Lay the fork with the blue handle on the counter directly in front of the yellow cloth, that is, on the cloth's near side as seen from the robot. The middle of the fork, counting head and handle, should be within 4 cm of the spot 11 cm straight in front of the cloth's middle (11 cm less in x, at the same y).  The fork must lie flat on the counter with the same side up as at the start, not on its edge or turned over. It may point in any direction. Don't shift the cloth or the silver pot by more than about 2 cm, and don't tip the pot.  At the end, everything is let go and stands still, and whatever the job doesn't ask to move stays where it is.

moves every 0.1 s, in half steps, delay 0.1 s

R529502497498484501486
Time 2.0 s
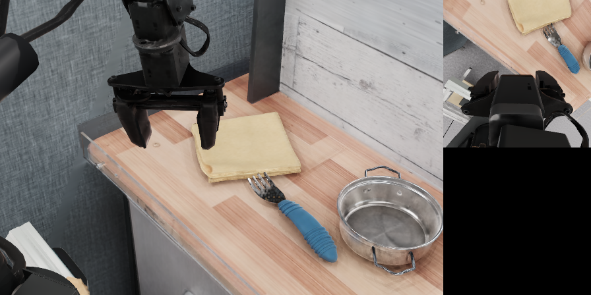C538 R488590363510599503402509519051

R559504497500470504486
R577506492498472505492
R579506498500476506500
R579510498500474506500
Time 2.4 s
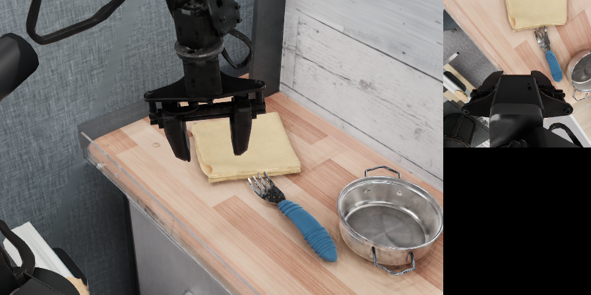C538 R498591360508600501401508491037

R578514496500474504500
R549510499501490502500
R541514500502492504500
R544518501502482504500
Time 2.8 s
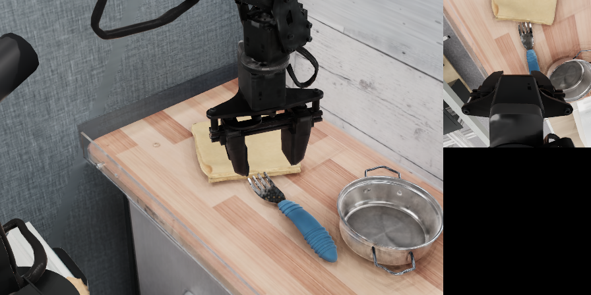C538 R509594358504600499404504472037

R546520501503486501500
R529512503
R518516506503498501500
R513520510503494501500
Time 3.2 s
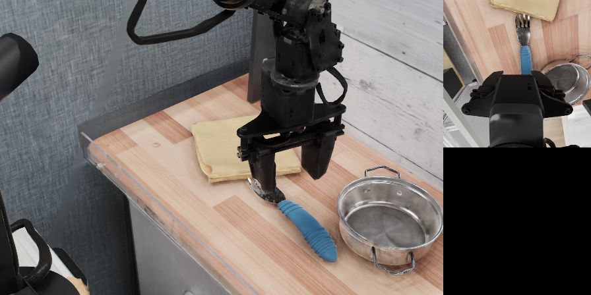C538 R514597357501600497408500460037

R510520509503494501500
R510516509504496500500
R512514508504498500500
R509516507504498500500
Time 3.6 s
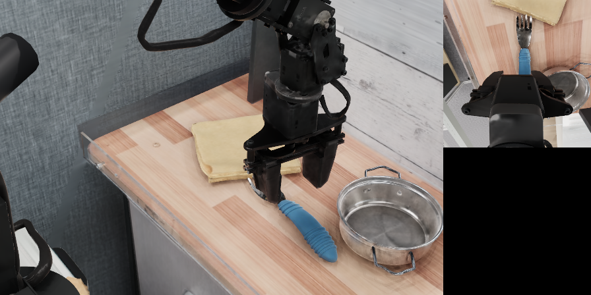C538 R515600357500600496411499454037

R507516506504496500500
R509514505502496499500
R509510507
R509504507
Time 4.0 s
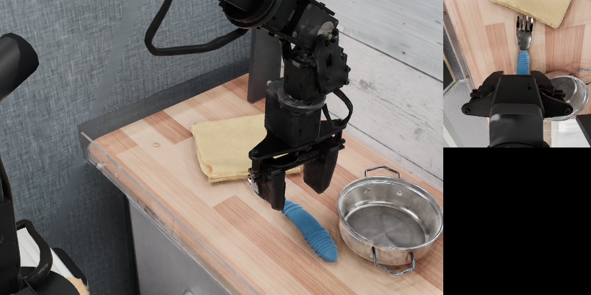C538 R516603358500600497414498449037

R507502506504504498500
R507502506504504498500
R507500506504504498500
R507500506504504498500
R506502504
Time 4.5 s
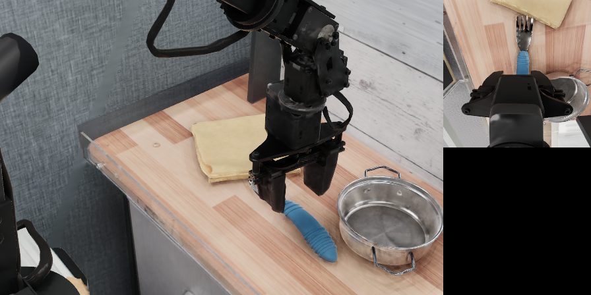C538 R516603358500600497414498449037

R503502503
hold
hold
hold
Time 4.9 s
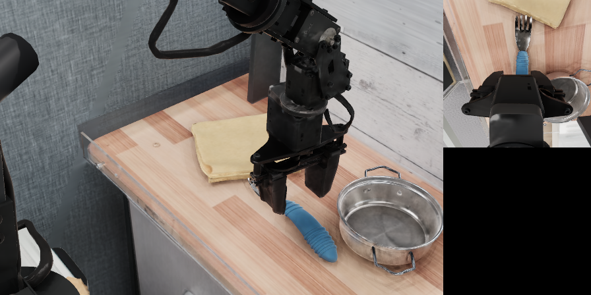C538 R516604358500600497413498450037

R500512506
R501522508
R500524506
R498522505
R498514505
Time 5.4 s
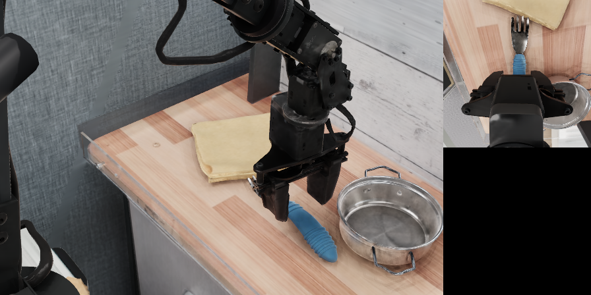C538 R517607359500600498413499450037

R499512503
R498514501
R497516499
R496518500
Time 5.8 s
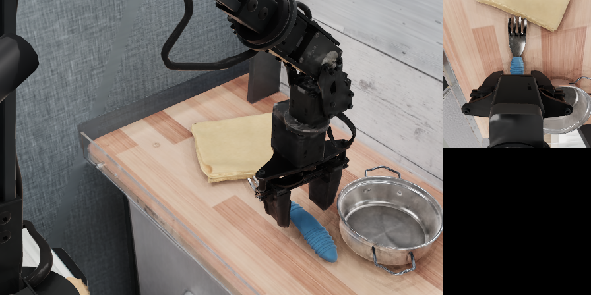C538 R518610359501600498413500450037

R498510501500500500494
R496506500498500501494
R497502499500500500488
R497502499500500500488
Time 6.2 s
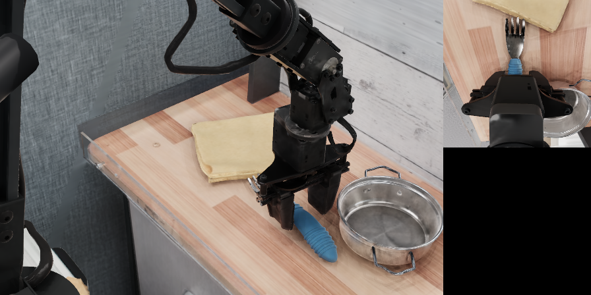C538 R518611360501600499413500450030

R496502500499500503488
R496500500499500503488
R496502500500500500488
R497502499500500500494
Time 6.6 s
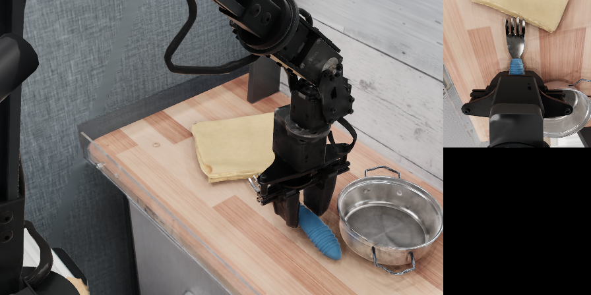C538 R518611360502600499413501450021

R497502497498500501494
R499502498500500500494
R499500498500500500504
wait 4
R496480502
R494458502
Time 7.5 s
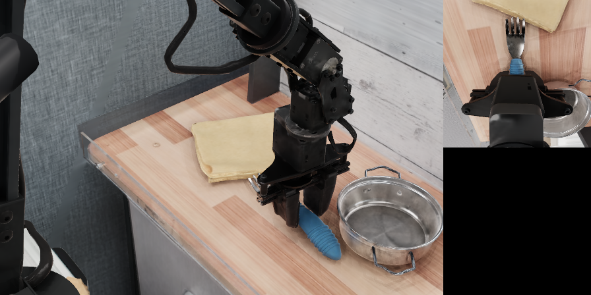C538 R518611360501600499413501450021

R476450514
R458446528
R444460536
R435476536
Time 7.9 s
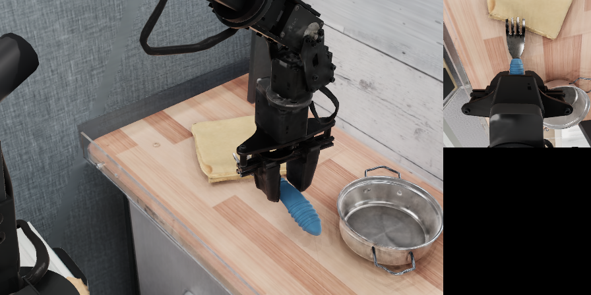C538 R512603362501600499412500453021

R456486525
R456490525
R444492527
R457494522
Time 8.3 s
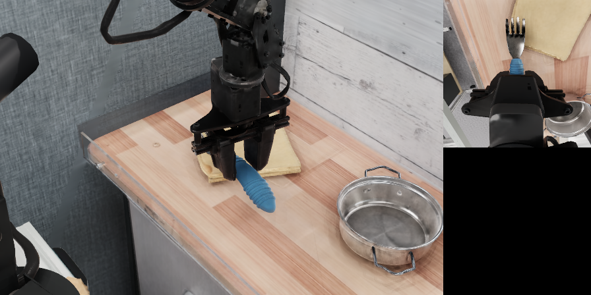C538 R502602367501600499411500454021

R460498523502494499500
R458500524
R460500523
R474500515
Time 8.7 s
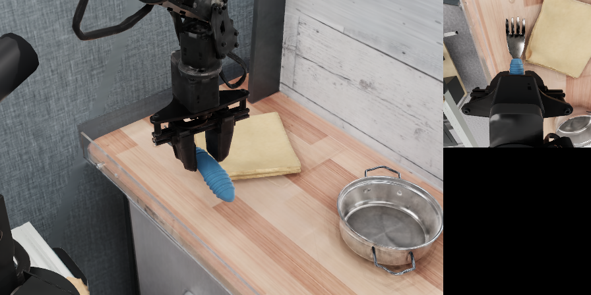C538 R493602371500600498412499453021

R481506512
R484510513
R484508513
R486510508
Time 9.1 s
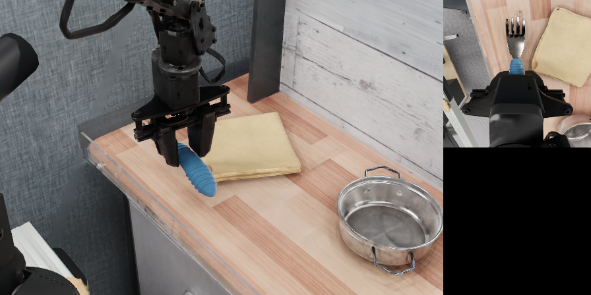C538 R489603373501600499412500452021

R489508509
R489508509
R489508509
R489508509
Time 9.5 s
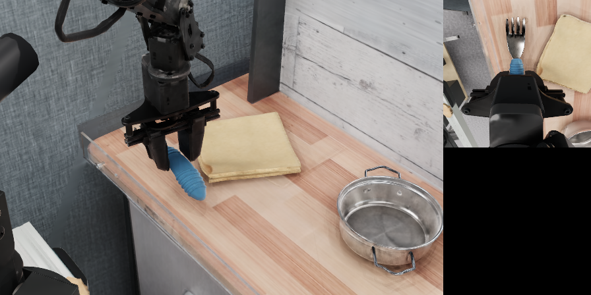C538 R487605374501600499412500452021

R492504508
R496500506
R500498504
R500498506
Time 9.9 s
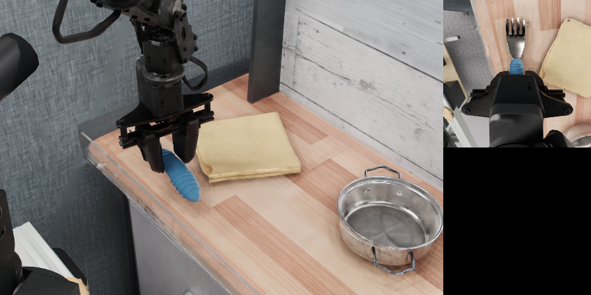C538 R485606375501600498413500451021

R502500504
R500500504
R500498506
R502498504
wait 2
R499506503
R499512503
R499516503
R499516503
R500514500
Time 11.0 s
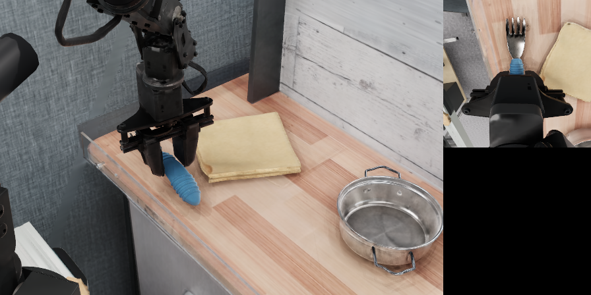C538 R485608376501600499413501451021

R499514503
R499510498
R497504499
hold
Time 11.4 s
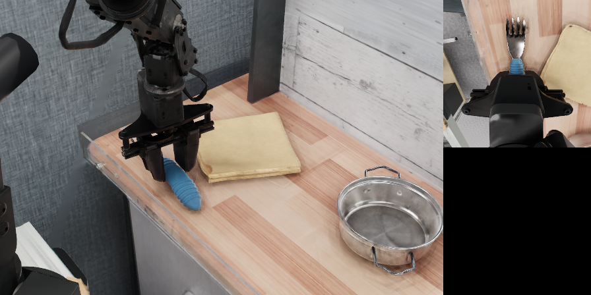C538 R485610376501600499413501451021

hold
R499502498500500500519
R499502498500500500519
R499500498500500500512
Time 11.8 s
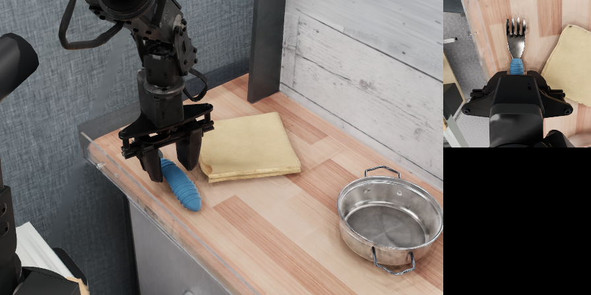C538 R485610376501600499413501451032

hold
hold
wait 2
R500466500
R500432500
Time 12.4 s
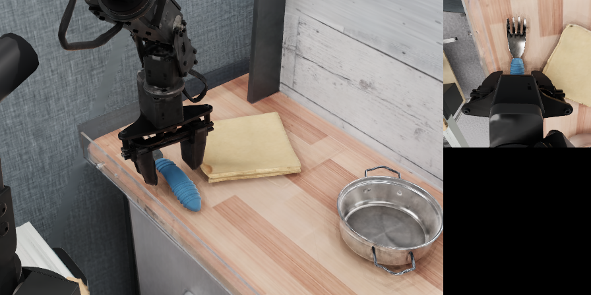C538 R485610376501600499413500451039

R502402504502500499512
R504384509504500498512
R505422513507500497506
R504470509507500495500
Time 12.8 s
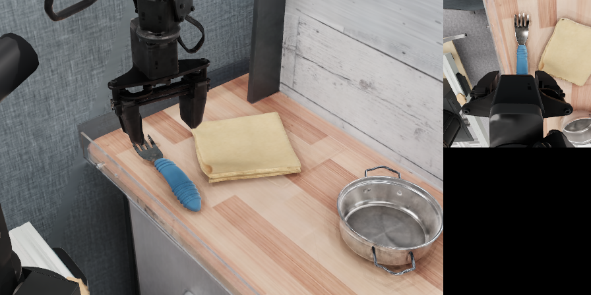C538 R485594375500600497412498452049

R503492503
R502494504
R502494504
R503496501
R503496501
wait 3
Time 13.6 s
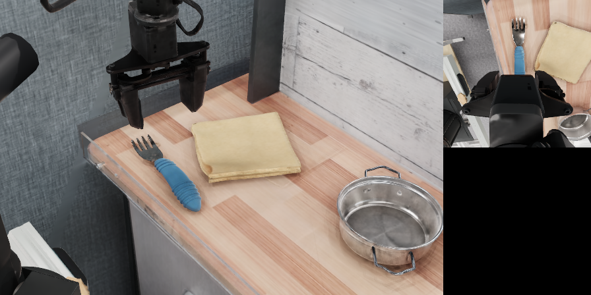C538 R484592376500600499412500453049

hold
hold
hold
hold
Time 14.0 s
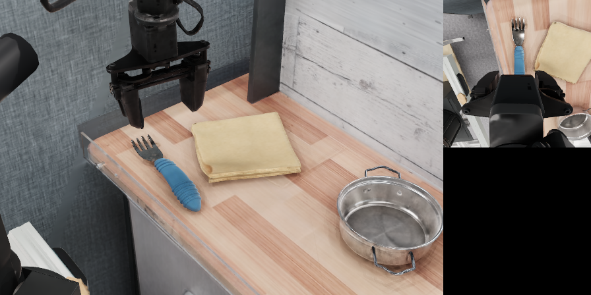C538 R485592376500600499412500453049

hold
hold
hold
hold
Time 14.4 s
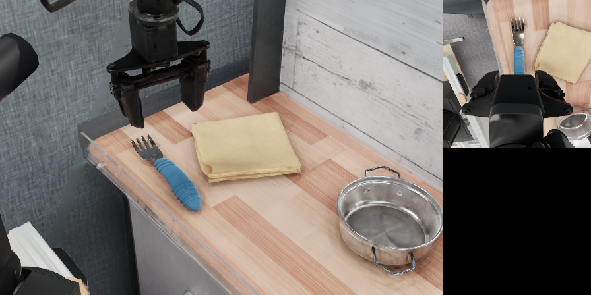C538 R485592376500600499412500452049

hold
hold
hold
hold
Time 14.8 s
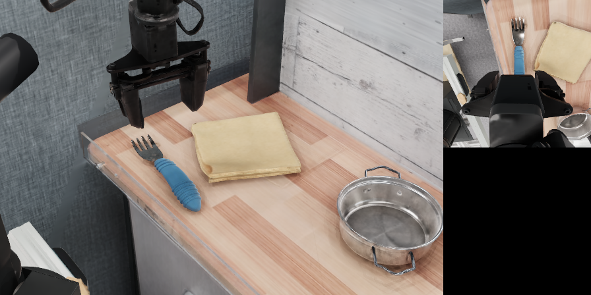C538 R485592376500600499412500452049

done
